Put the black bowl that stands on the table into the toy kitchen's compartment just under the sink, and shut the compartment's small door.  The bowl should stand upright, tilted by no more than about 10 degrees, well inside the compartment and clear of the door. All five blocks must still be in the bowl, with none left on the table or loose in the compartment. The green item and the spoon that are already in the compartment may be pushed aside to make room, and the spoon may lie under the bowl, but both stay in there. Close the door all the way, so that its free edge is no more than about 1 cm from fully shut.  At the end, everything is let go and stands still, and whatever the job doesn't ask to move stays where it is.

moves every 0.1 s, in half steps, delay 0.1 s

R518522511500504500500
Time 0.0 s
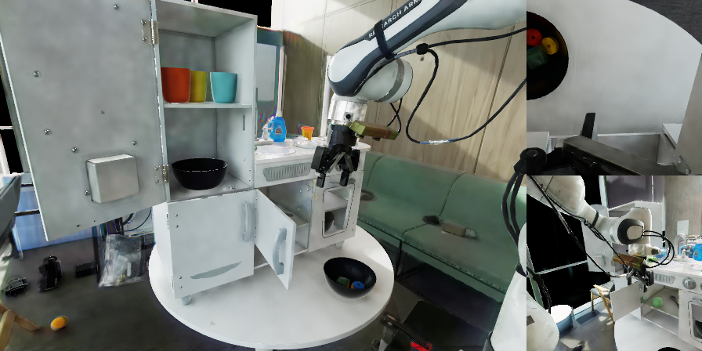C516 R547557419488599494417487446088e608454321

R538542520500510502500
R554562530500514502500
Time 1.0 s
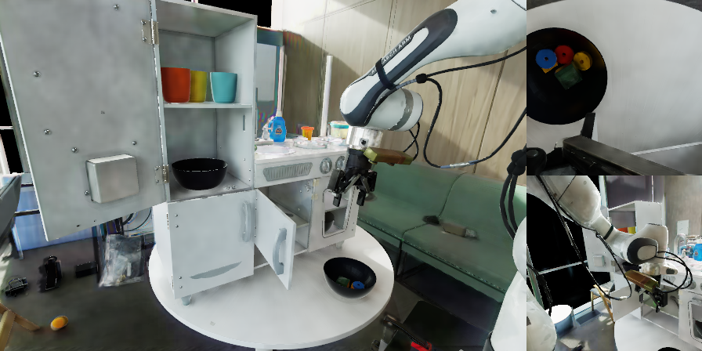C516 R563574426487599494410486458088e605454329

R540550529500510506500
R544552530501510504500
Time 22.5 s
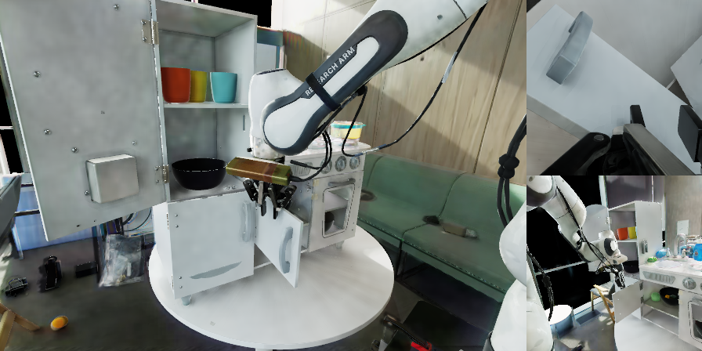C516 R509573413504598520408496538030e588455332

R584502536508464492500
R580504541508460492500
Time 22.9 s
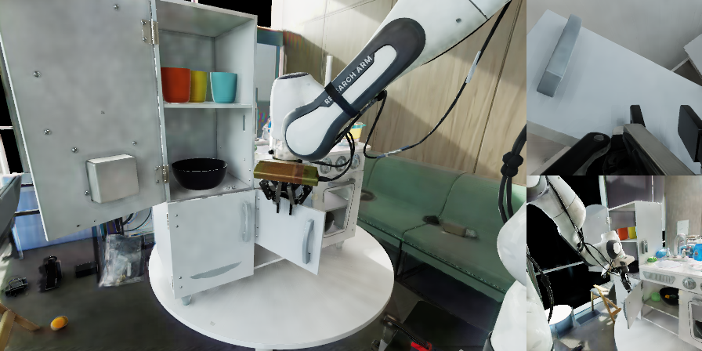C516 R518573420502597526402497520030e591454329

R565506554508462494500
R562506563510456492500
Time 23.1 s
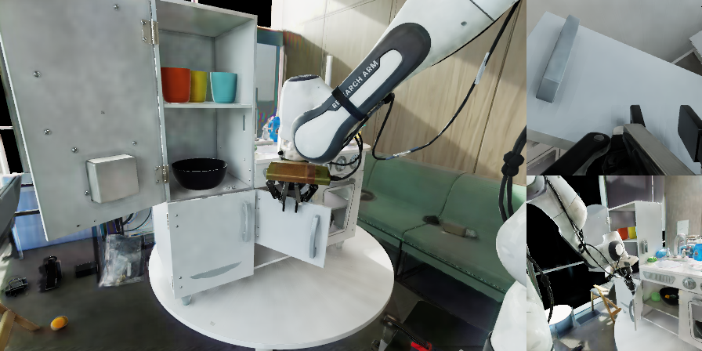C516 R522573424501596529401497512030e592454329

R553506553508464494500
R548510564508460494500
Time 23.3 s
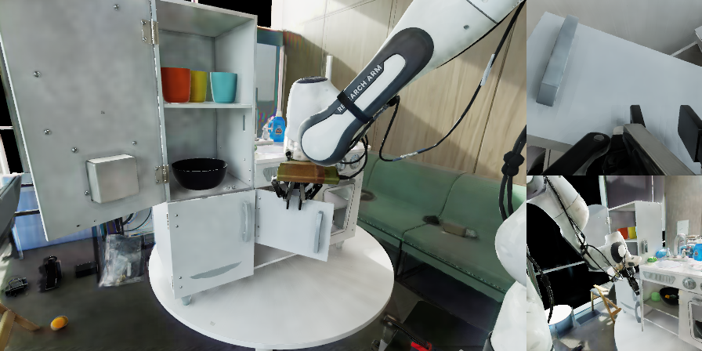C516 R525573428498595532400498502030e592454330

R542512572508456492500
R532514562506464493500
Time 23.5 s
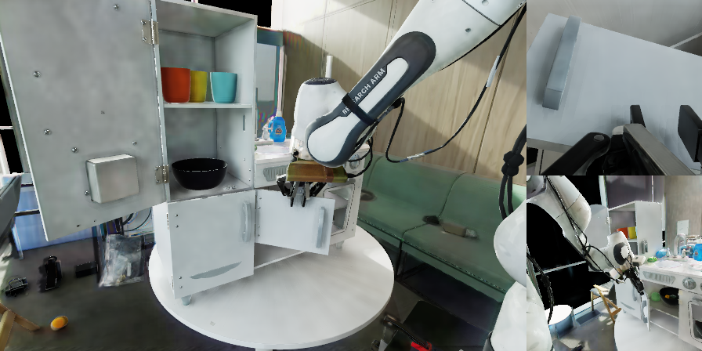C516 R528572433496594534400498493030e593454330

R527520573508462494500
R518520585508456494500
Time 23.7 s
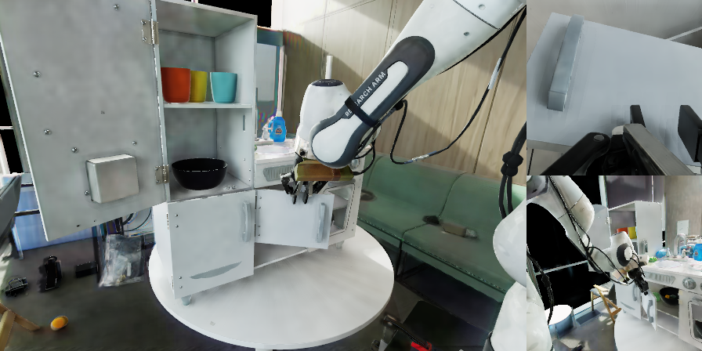C516 R530572437493593537401499484030e593454332

R514520576506464493500
R507520586506462493500
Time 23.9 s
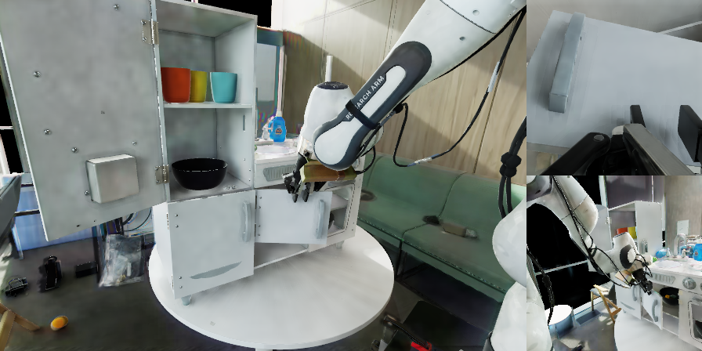C516 R530572442490592539403500475030e593455335

R497520594507458496500
R494520579505466497500
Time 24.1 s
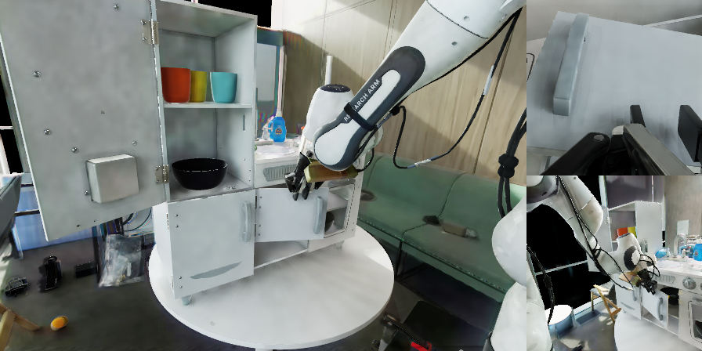C516 R531573447488591540406502466030e592455338

R488522581505470497500
R481522582505470497500
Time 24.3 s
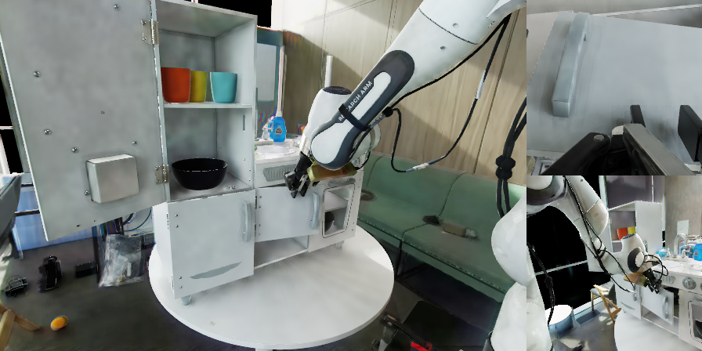C516 R530573452484590541409503458030e591456342

R486520564503478497500
R492520548499486498500
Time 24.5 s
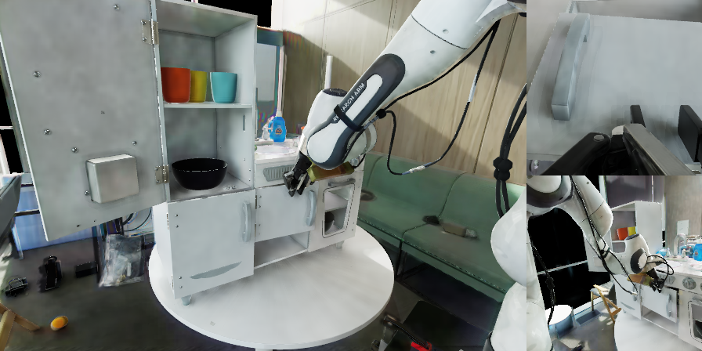C516 R528573457482589542412504453030e590457345

R499518529499492498500
R501516519497494497500
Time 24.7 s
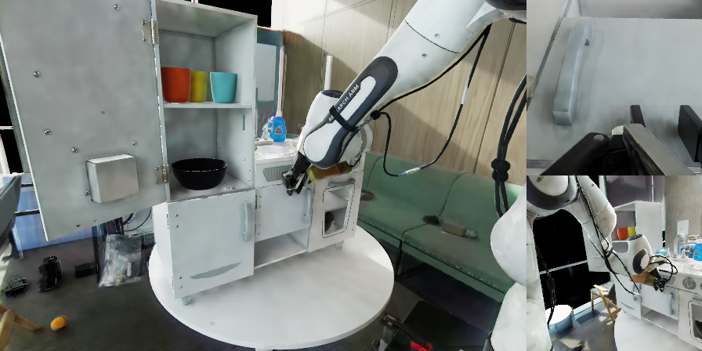C516 R527574459481589542413505450030e589458348

R501512519
R501512519
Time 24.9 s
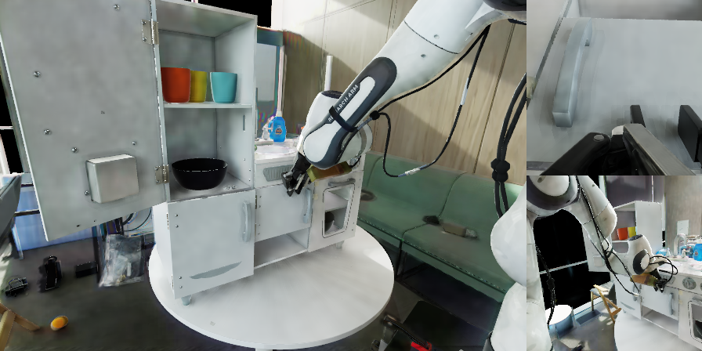C516 R527574459481589542414505450030e589458348

R501510519
R502508517
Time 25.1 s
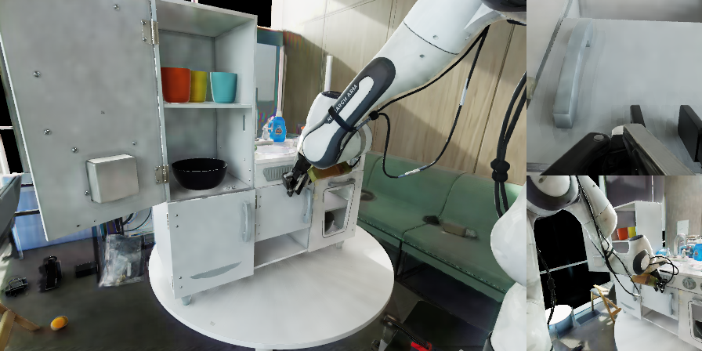C516 R528575459481589541414505449030e589458349

R519472488
R539436458
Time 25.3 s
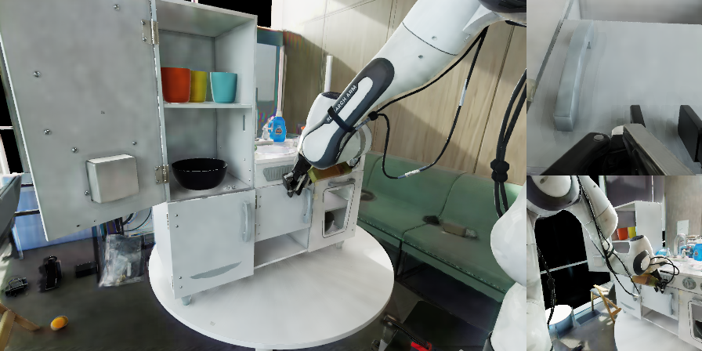C516 R528575459481589541414505448030e589458349

R557404428
R573380397
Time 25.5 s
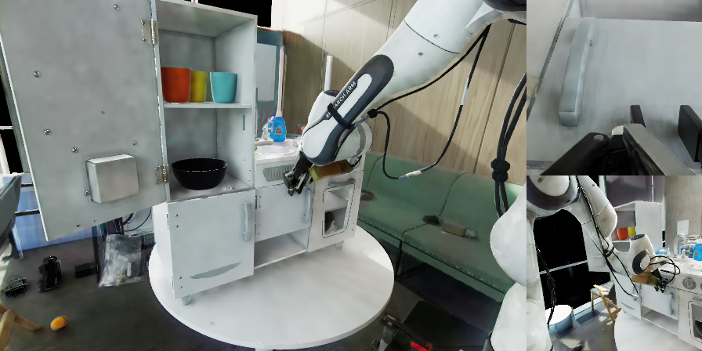C516 R529572460480589541414504449030e590458346

R565410399
R553448412
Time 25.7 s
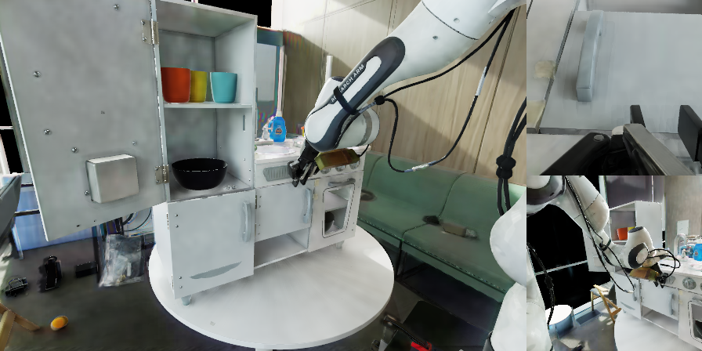C516 R532563457479588542414504449030e593455338

R538486433
R527508449
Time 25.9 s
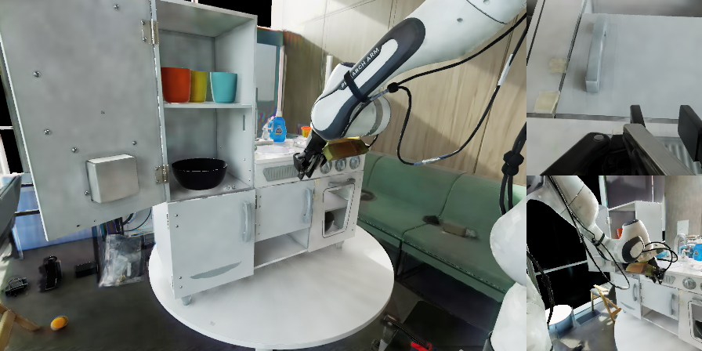C516 R535557452480588543414505449030e595454331

R520516460495500497500
R517512465
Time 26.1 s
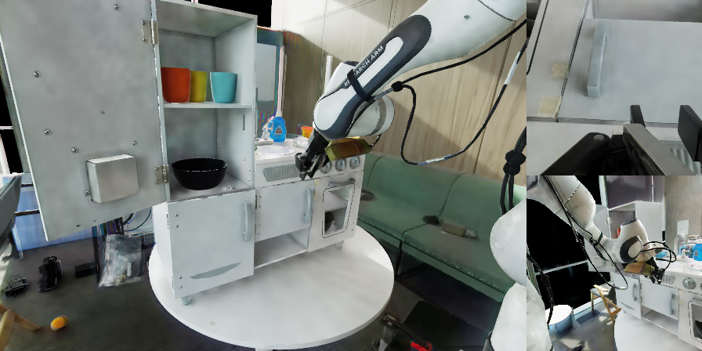C516 R536558451480588542414505449030e596454329

R514506470
R510498478
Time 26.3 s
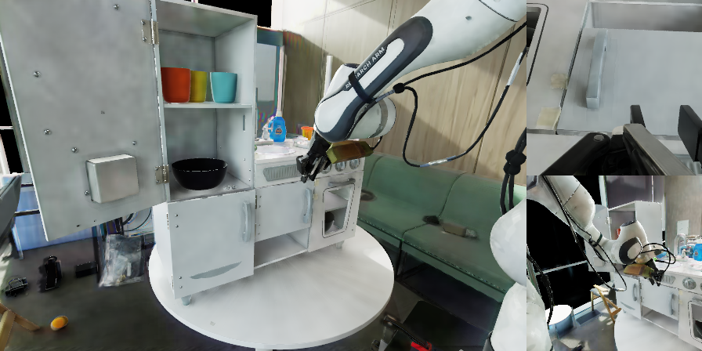C516 R537559449481589541414505449030e596454328

R505494487
R501494494
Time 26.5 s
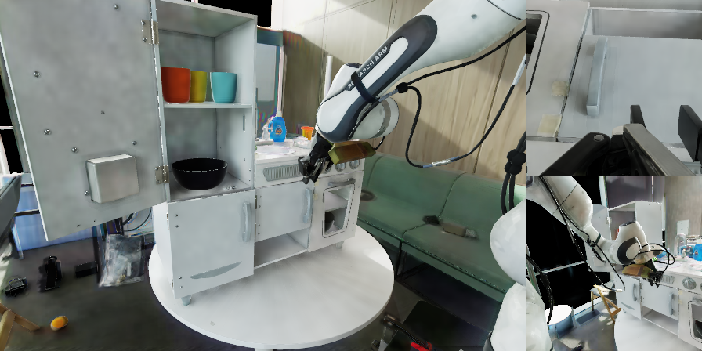C516 R537559447481589541414506449030e597454327

hold
R499502504
